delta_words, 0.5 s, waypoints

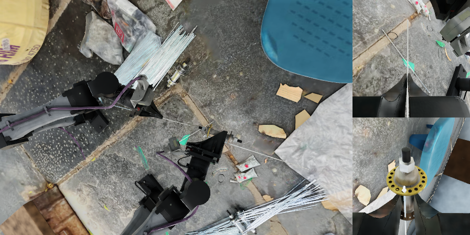R -70 585 -193, 18 51 84, 11 -86 50, 16. L -272 582 -150, 80 41 -44, -11 -62 -78, 1. Camera 758, -34 91 -24, 94 35 0

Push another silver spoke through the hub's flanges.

R left 3 up 4 away 2 tipaway 0 close 16 L right 30 up 24 near 8 tipaway 1 cw 3 tipright 4 close 1
